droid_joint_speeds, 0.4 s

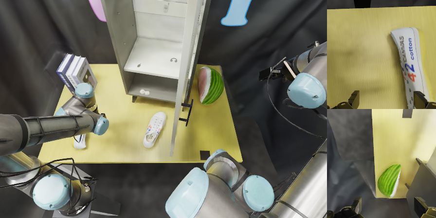R joints 44 -126 110 -94 -69 -42, 377 -443 531, 47 3 -88, 0 100 3, 88. L joints 64 -84 137 -140 -80 -19, 403 381 120, 2 19 -98, 12 97 19, 87. Camera -97 -23 1053, 54 0 -84, 1 -100 1

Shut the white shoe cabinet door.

[0.00, 0.00, 0.00, 0.00, 0.00, 0.00, 0.00, 0.42, 0.00, -0.10, 0.13, -0.20, 0.38, 0.00]
